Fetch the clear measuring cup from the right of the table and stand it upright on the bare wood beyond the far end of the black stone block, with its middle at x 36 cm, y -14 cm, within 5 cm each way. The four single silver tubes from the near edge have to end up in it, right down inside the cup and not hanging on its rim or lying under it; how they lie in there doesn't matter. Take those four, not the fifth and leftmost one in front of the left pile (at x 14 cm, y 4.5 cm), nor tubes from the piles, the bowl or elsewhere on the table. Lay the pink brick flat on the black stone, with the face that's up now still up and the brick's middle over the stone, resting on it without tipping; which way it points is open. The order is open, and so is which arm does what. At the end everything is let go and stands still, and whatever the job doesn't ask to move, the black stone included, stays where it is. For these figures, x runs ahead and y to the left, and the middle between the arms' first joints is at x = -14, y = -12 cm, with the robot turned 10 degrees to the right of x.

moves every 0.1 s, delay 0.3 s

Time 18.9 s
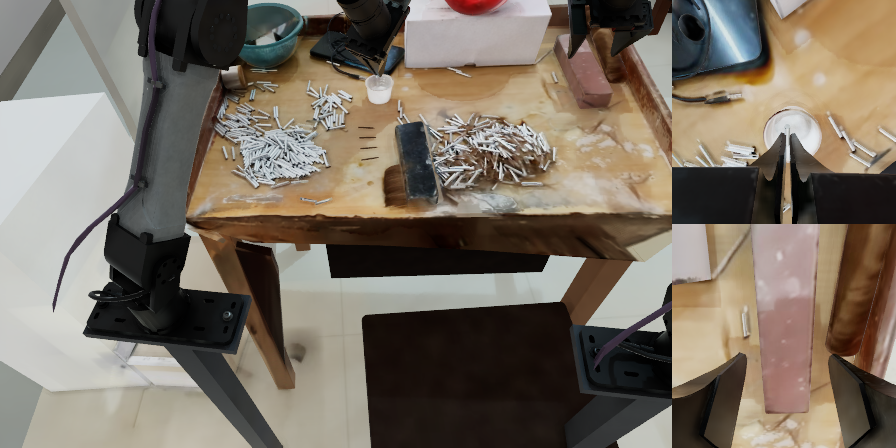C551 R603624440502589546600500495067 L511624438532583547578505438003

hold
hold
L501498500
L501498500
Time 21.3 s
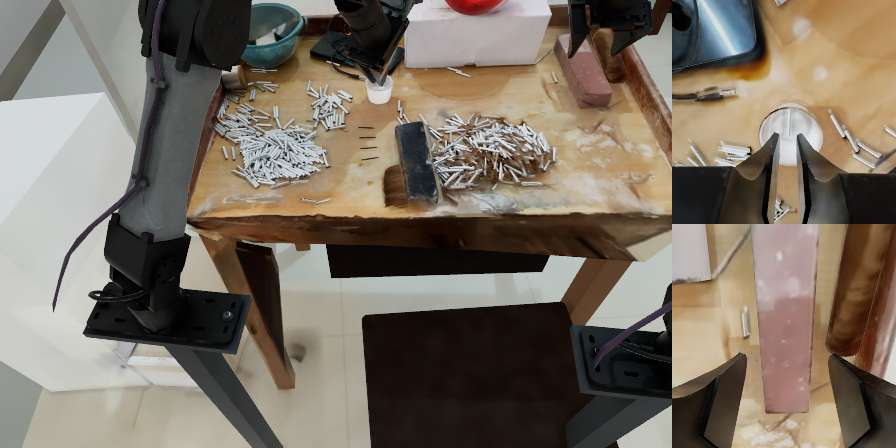C551 R603624440502589546600500495067 L510628437531584545578505438014

L500487501
L500477500
L495471490497503503500
L490472477494506507500
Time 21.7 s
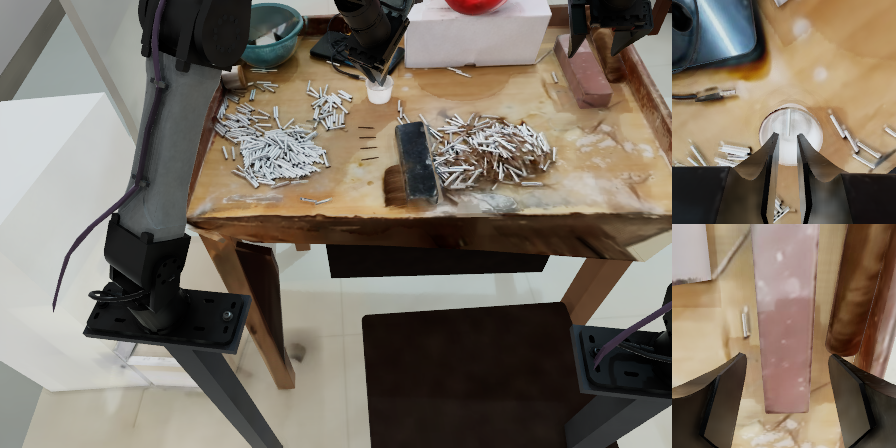C551 R603624440502589546600500495067 L510627437531584545578505438015

L479482453490511512500
L473486435488515515500
L467489423487518516500
L464494418486519517500
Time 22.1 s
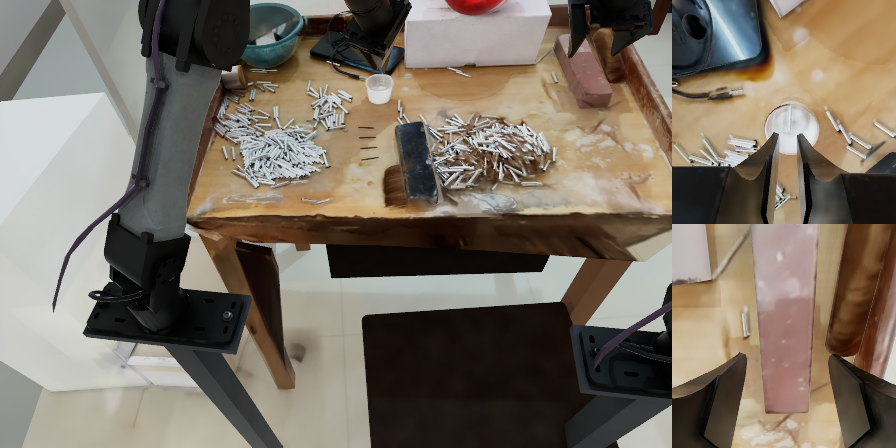C551 R603624440502589546600500495067 L510621435529586542576505436015

L463501418485519517500
L462505418484519518500
L461506418484519518500
L460504418484519518500
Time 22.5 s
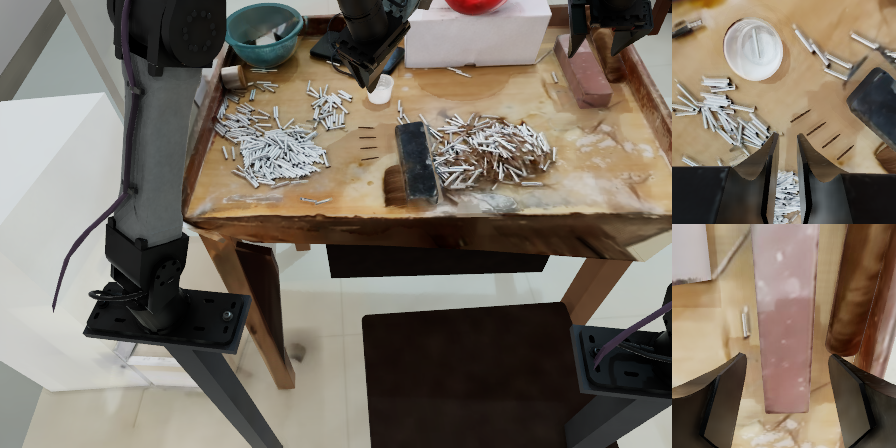C551 R603624440502589546600500495067 L504619417523593530566507425015

L458504418485519518500
L457504419485519518500
L461514434487515515500
L466523449490510512500
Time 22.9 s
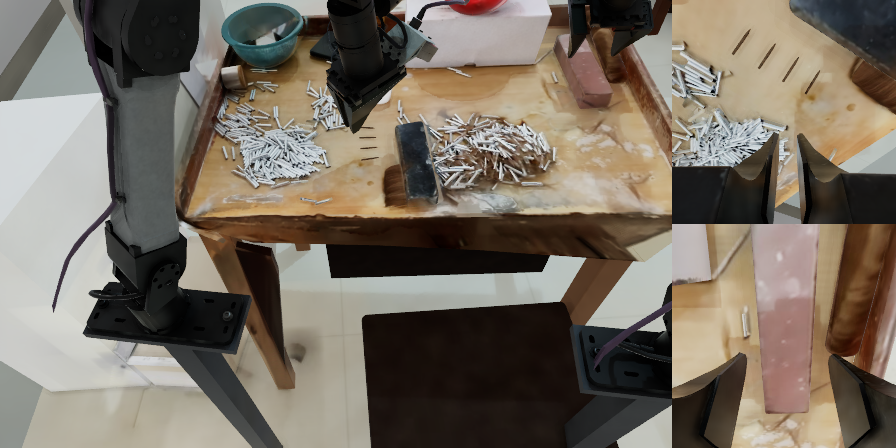C551 R603624440502589546600500495067 L497622392512599512548505413015

L473524468493506508500
L482521482496503505500
L491510493
L494505495
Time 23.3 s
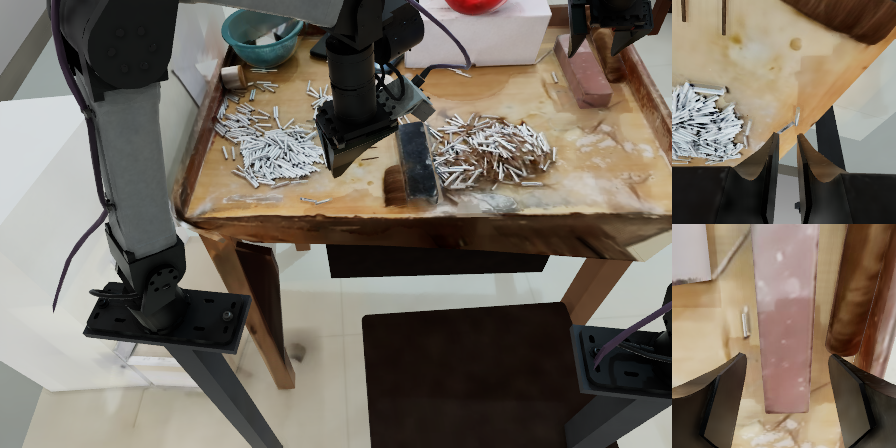C551 R603624440502589546600500495067 L489628375500600500538500407015

L491503493499502502500
L489503491498502502500
L488503490498502503500
L488503490497502503500
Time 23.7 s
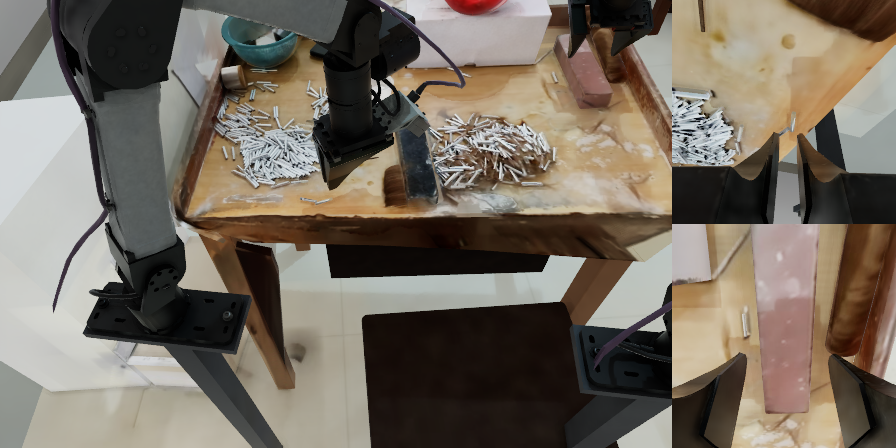C551 R603624440502589546600500495067 L490630376502600502538501407015

L490500493498502502500
L494497496
L496496497
L497497497
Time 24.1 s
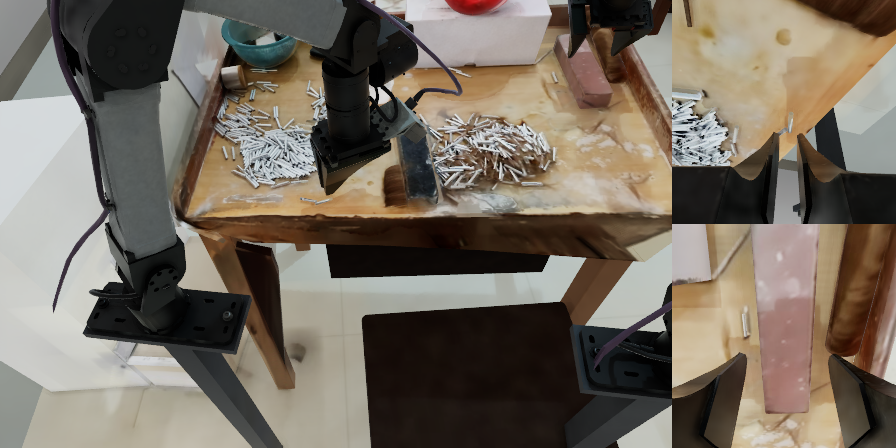C551 R603624440502589546600500495067 L488632374500600500537500407015

L497499497
L496500497
L496500497
L497500497
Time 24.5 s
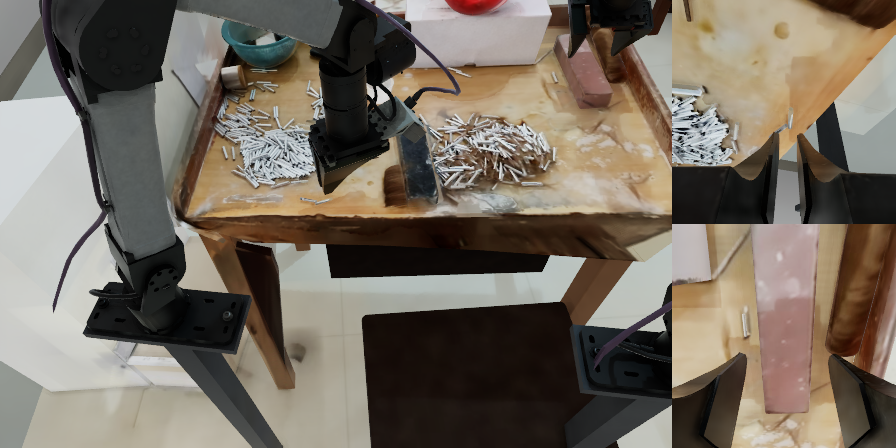C551 R603624440502589546600500495067 L488631374501600501536500407015

L498500498
hold
hold
hold
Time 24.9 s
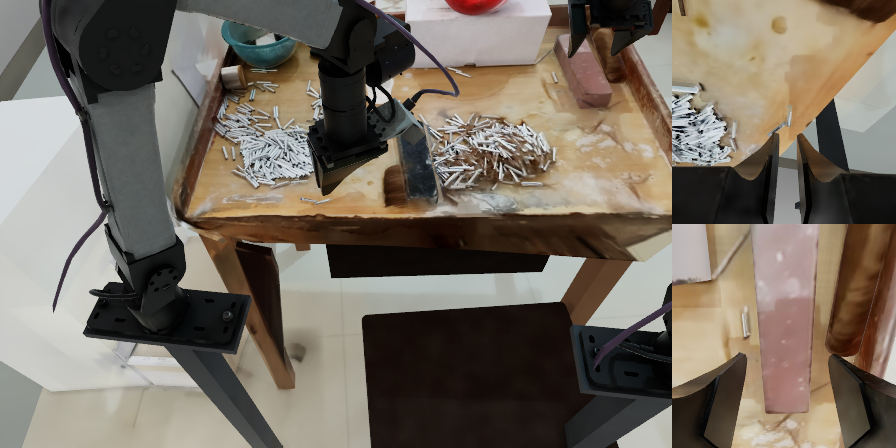C551 R603624440502589546600500495067 L487631373499600500536500407015

hold
L501505500
L502511500
L503514501
L505515503
L508513505
L509511505
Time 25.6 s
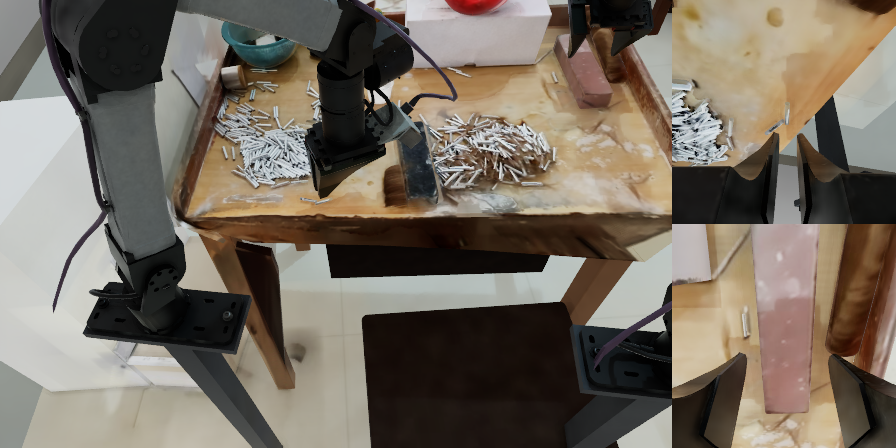C551 R603624440502589546600500495067 L486632372498600498536499407015

L508510505
L508510505
L507513505
L507516504
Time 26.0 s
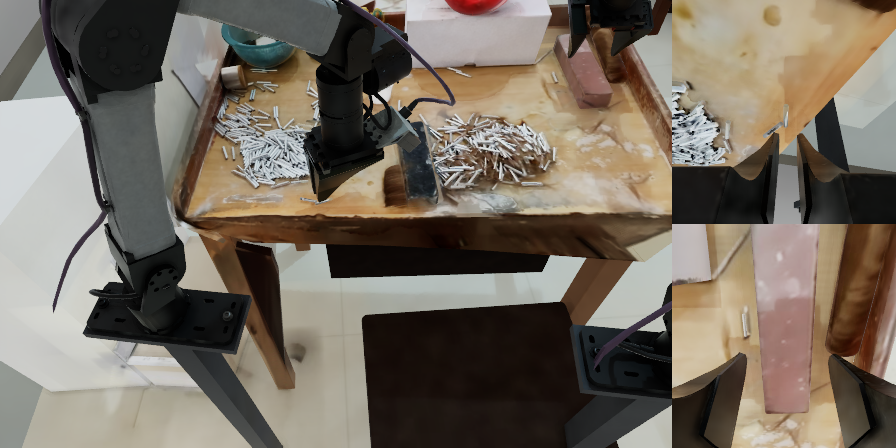C551 R603624440502589546600500495067 L485633372498600499536499407015

L506517503
L505516503
L506513503
L505510503
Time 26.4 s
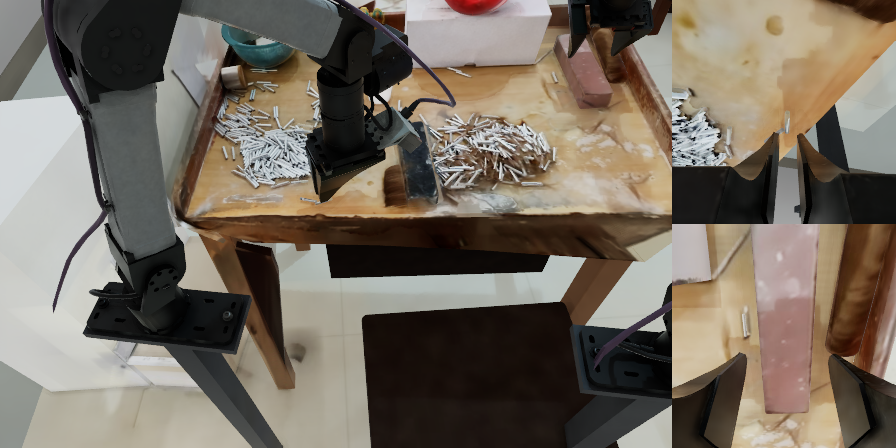C551 R603624440502589546600500495067 L486634372499600499536500407015

L505509502
L504509502
L504508502
L504508501
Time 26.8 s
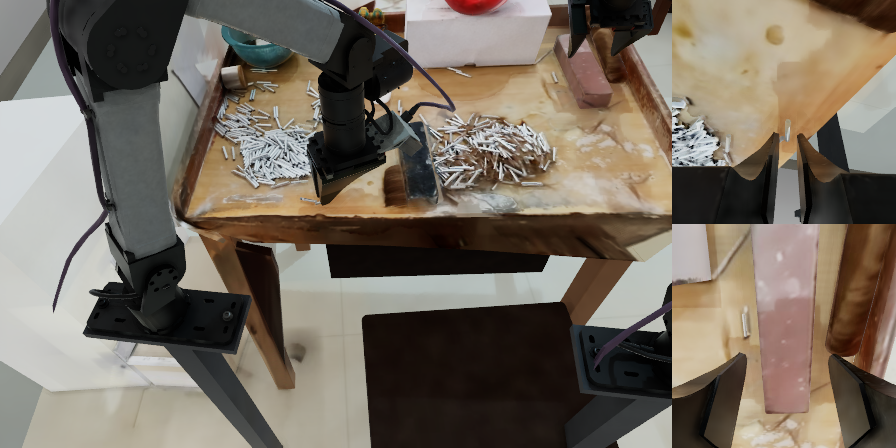C551 R603624440502589546600500495067 L486636373499600500536500407015

L503507501
L503504501
L502502500
L502502500
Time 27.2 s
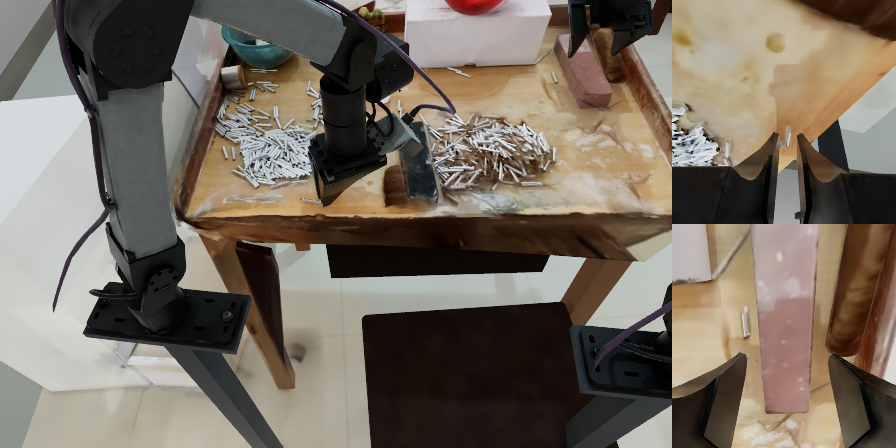C551 R603624440502589546600500495067 L487637373499600499536500407015

L502502500500501500485
L502502500500501500485
L501502502501500500492
L500502504
